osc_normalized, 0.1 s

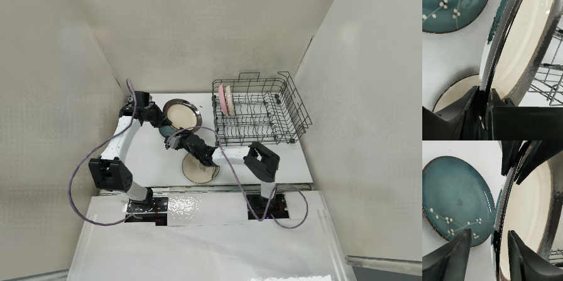R 321 140 194, 71 69 -14, 52 -38 76, 34. L 363 194 225, 54 -35 -77, 33 -75 57, 9. Camera -182 2 952, 51 -3 -86, -3 -100 2

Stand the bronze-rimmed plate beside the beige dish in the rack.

[0.002, 0.001, 0.000, 0.000, 0.000, 0.000, 0.18, 0.000, 0.000, 0.000, 0.000, 0.000, 0.000, 1.00]
